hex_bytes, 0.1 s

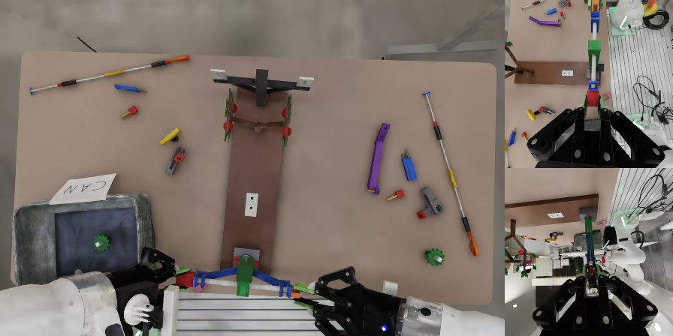R 76 617 -214, -86 51 8, -10 1 -100, 22. L -148 633 -192, 50 87 -6, -11 -1 -99, 26. Camera 852, -2 100 2, 100 2 0

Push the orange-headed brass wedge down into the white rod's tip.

7F67F77A1800800800C00800800800800800800FE4
